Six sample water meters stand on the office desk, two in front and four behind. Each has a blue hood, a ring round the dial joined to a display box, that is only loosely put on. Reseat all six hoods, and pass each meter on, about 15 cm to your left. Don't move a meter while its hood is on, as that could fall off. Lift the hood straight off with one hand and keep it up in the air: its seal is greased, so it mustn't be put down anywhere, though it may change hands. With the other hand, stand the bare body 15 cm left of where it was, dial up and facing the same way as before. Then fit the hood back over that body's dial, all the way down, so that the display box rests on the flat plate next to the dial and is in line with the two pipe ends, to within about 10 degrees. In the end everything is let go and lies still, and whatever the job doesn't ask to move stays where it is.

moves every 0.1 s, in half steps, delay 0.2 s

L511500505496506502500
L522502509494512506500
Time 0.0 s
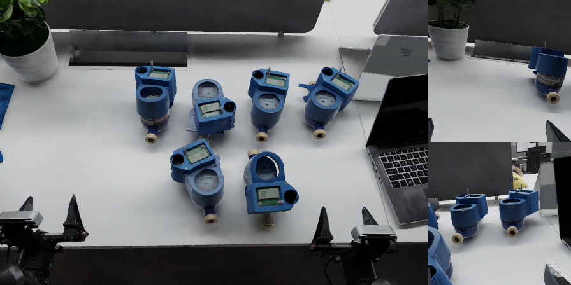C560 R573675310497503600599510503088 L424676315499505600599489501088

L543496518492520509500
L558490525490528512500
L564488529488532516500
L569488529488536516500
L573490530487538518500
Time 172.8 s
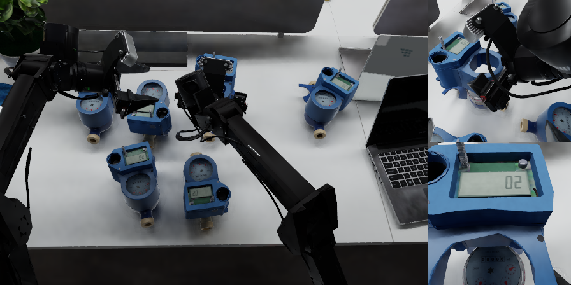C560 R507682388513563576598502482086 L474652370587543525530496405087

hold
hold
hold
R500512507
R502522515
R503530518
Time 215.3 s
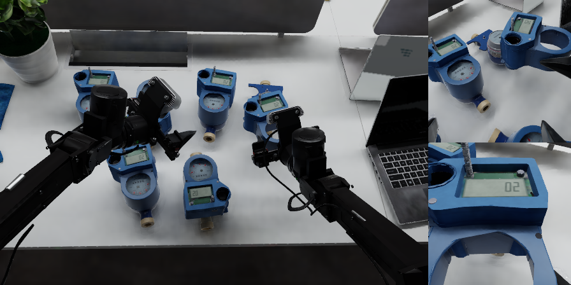C560 R544684361482554583596491526086 L488660354569547555564496423081

R526488514500502500490 L429494469495474504500
R518494509 L450496482498480503500
R524492515499504502490 L451502481496482502500
R537488524498506503490 L440504476495478504500
R550482534498508503490 L427498470495474504500
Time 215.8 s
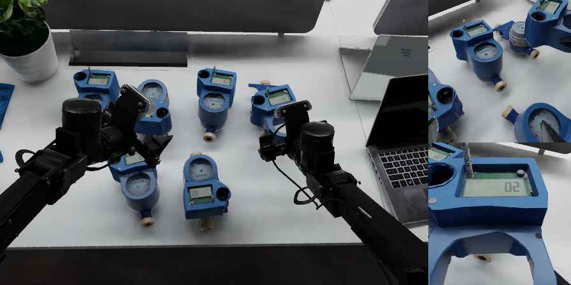C560 R549681364484552584596491525086 L476660348559550563575496434081

R534494521 L451500483498482503500
R521498530498508503490 L451504481495482504500
R515494547498514506490 L440504476494478506500
R524486563499520509490 L425498469495472504500
R522492540498516506490 L451502481496482502500
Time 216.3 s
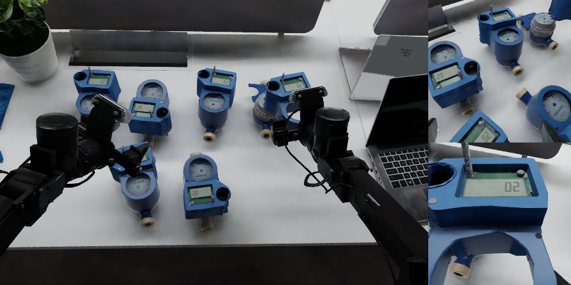C560 R556676373489551585598493517086 L462658342547553571585497447081

R504504535498518506490 L451506481493482503500
R486510545497520508490 L441504474493478503500
R474508557501524510490 L426500467494474506500
R485506535500518507490 L452504479495482504500
R478514517500514504490 L457508482495484504500
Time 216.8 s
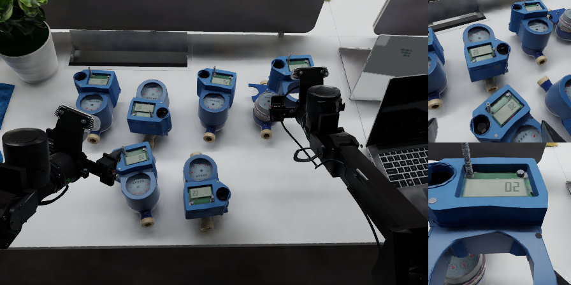C560 R556674385499549587600498502086 L448656335533555577593498462081

R469518509498510503490 L455506481495484504500
R460522508498508503490 L452502482496482502500
R465520506500508504490 L462504485496486502500
R481514504499508502490 L470506488496490502500
R492514505500508500490 L476506489496492502500
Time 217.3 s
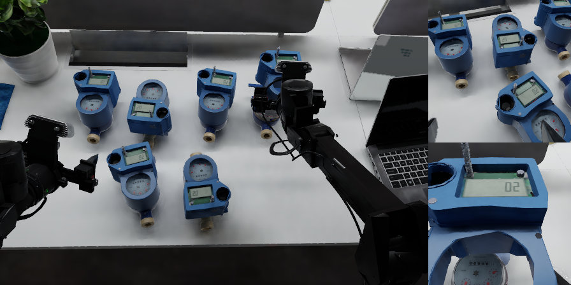C560 R548677388503549587600500496086 L439656331523557579596499473081

R498514503 L479504492496492502500
R499518502 L483504494496494502500
R496518502 L482504495496494502500
R496520502 L482500495499494502500
R497524501 L483498494499494502500
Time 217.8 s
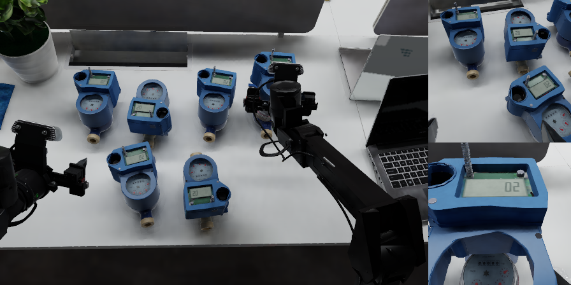C560 R546678389506549587600500493086 L434656329518559579598499479081

R500520500 L489498495
R503514499 L494502498
R503510499
R504510498
R504510498
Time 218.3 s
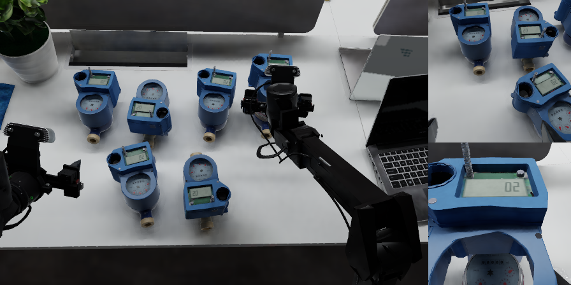C560 R545680389505549587600500494086 L432656328515560579598499481081

R504510498
R503506499
R503504499
hold
hold
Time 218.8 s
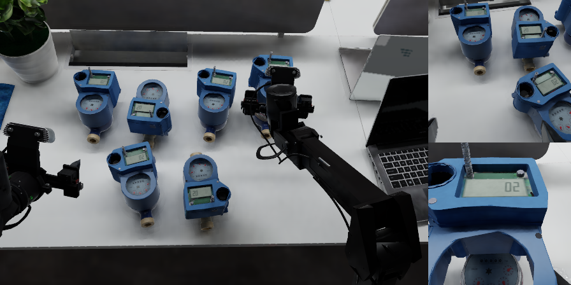C560 R545681389506549587600500493086 L432656328515560579598500481081

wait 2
R500512512502502501490
R501522524
R501528529
R503520525
R501512522
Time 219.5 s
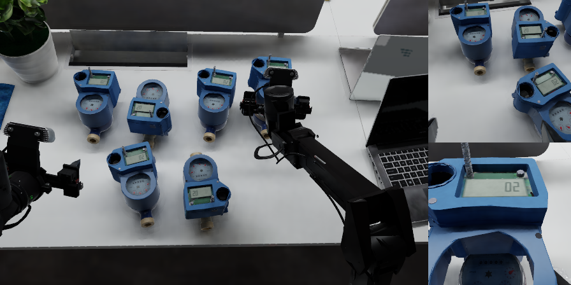C560 R545686391507550586600500491086 L432656328515560579598500481081

R500508519502500501490
R497502512
R497502508
R498506503
R498510503
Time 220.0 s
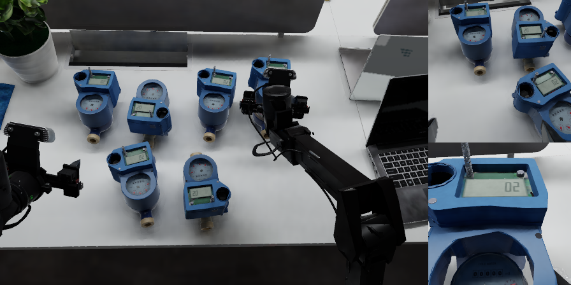C560 R546690395508549587600500490086 L432656328515560579598500481081

R499512502
R499516502
R499510502
hold
hold
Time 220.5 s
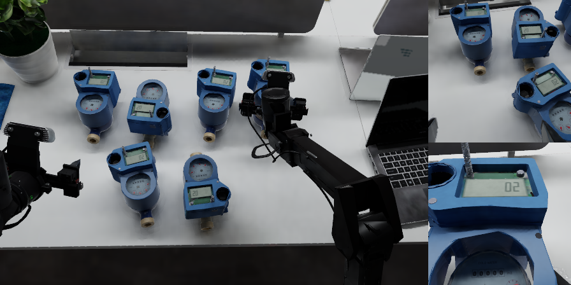C560 R546693395508549587600500490086 L432656328515560579598500481081

hold
R500504500
R500508500
R498514499
R498516499
R499516502
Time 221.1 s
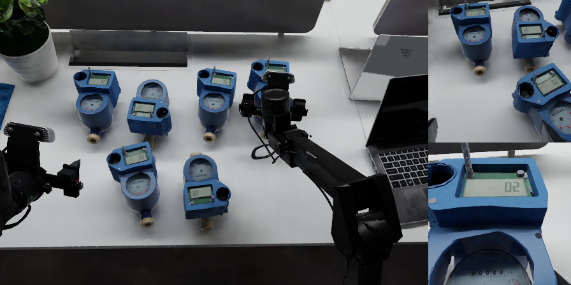C560 R546693395508549587600500490086 L432656328515560579598500481081

R498514506
R500518504
R498522503
R499518502
R499518502
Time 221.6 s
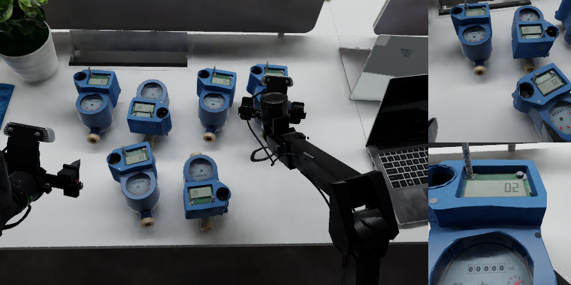C560 R546697395508549587600500490087 L432656328515560579598500481081

R496518500499496502514
R496518500
R497516498
R499518494494498498500
R498520492492498497500
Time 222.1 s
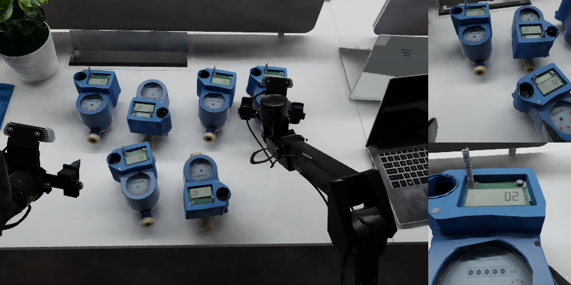C560 R546697396508546589600502491087 L432656328515560579598500481081

R498512480492498497500
R497500467492498497500
R497482460
R496466462
R497458460
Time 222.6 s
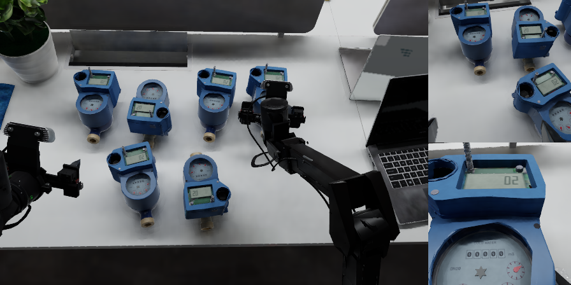C560 R545697392507549587600501492087 L432656328515560579598500481081

R498452458
R499450464
R500456469
R501480479
R503498488
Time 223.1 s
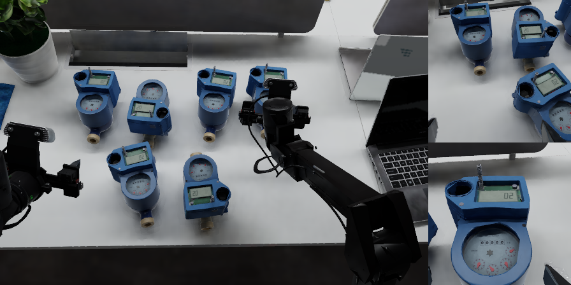C560 R544685385507547588600501492087 L432656328515560579598500481081

R503506492
R502506494
R502502497
R502502497
hold
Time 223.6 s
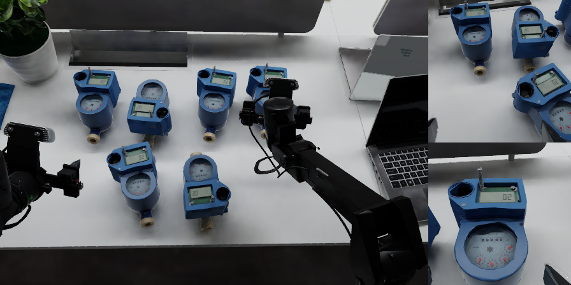C560 R544685383507548587600501492087 L432656328515560579598500481081

hold
hold
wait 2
R505492484
R513486468500496500500
R519476451497492501500
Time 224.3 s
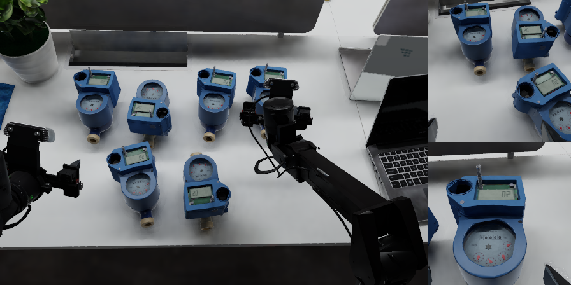C560 R545684382507549587600500491087 L432656328515560579598500481081

R523472441496490500500
R519478451496492500500
R519482451496492500500
R520484442494490498500
R525476438494488498500
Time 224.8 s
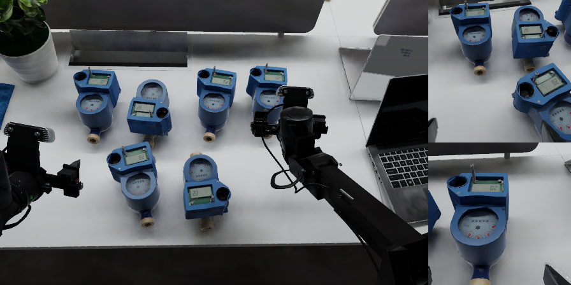C560 R550678370503550586600501496087 L432656328515560579598500481081

R525474438494488498500
R525478435494488498500
R523482437494488498500
R522482436494488498500
R522480436492488497500
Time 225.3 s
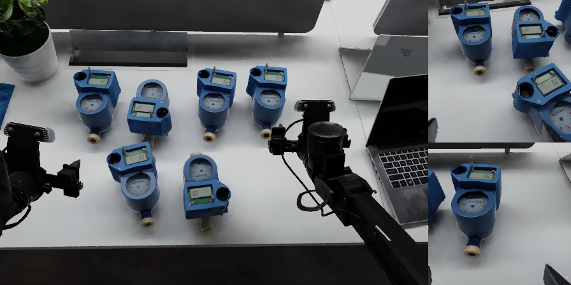C560 R556670355497552585600501503087 L432656328515560579598500481081

R522480436492488497500
R522482436492488497500
R523484434491488499500
R522484436491488499500
R519486441491488499500
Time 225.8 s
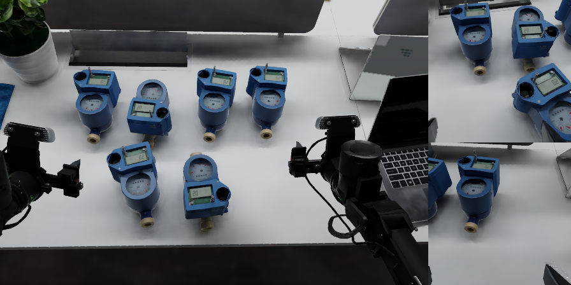C560 R562662339492554584600500510087 L432656328515560579598500481081

R514490452494490498500
R510490461496490500500
R507490471496492500500
R504494479496494500500
R503496483497494501500
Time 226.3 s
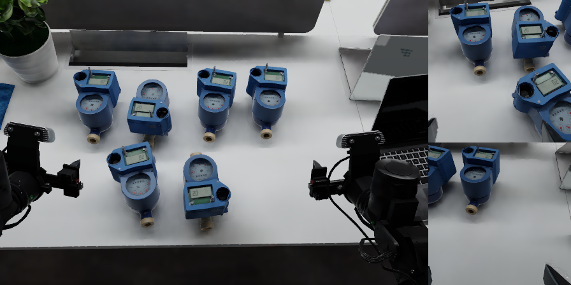C560 R567658328488557581599500514087 L432656328515560579598500481081

R502496485497494501500
R501496487497494501500
R502496489
R502496489
R502494489
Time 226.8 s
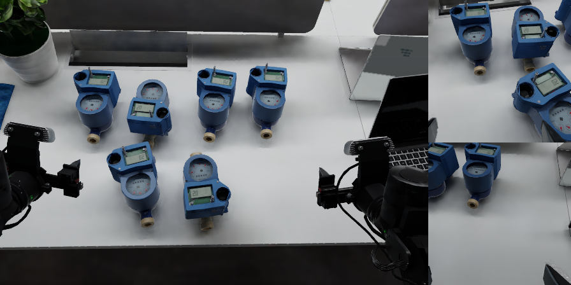C560 R569656324487558580599500516087 L432656328515560579598500481081

R500498493
hold
R496502502
R496502502
R496502502
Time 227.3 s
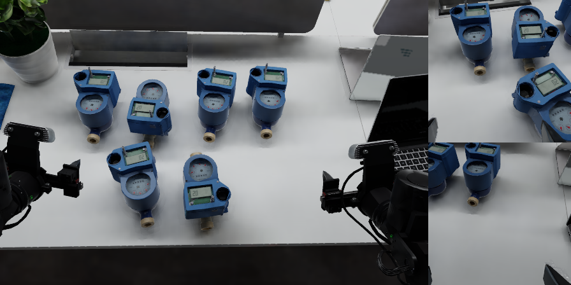C560 R569655322486558580599500516087 L432656328515560579598500481081

hold
hold
hold
hold
hold
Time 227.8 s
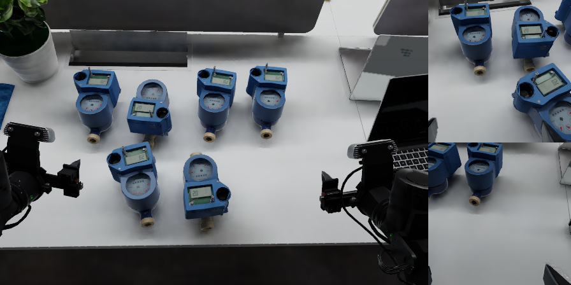C560 R569656323485558580598501518087 L432656328515560579598500481081

hold
hold
hold
hold
hold
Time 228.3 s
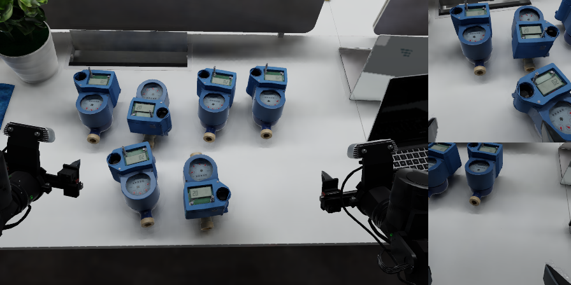C560 R569656323485558580598501518087 L432656328515560579598500481081

hold
hold
hold
hold
hold
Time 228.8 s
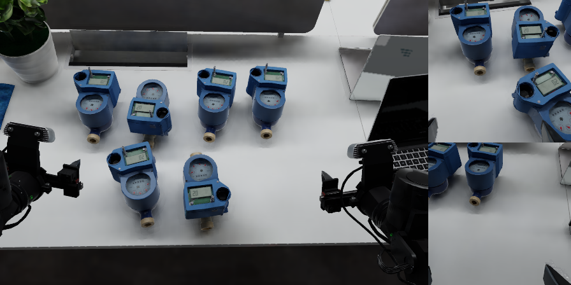C560 R569656323485558580598501518087 L432656328515560579598500481081

done
